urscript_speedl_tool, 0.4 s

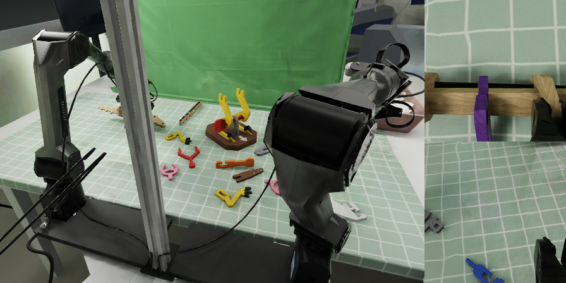R 351 304 591, 29 66 69, 92 0 -39, 15. L -278 473 949, 6 88 47, 95 9 -29, 8. Camera 531, 0 54 84, 100 0 0

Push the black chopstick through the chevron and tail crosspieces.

speedl(in_tool([0.000, 0.000, 0.000, 0.00, 0.00, 0.00]), a=5) # right
rq_move(216) # right
speedl(in_tool([-0.010, 0.001, 0.020, 0.00, 0.00, 0.00]), a=5) # left
rq_move(255) # left
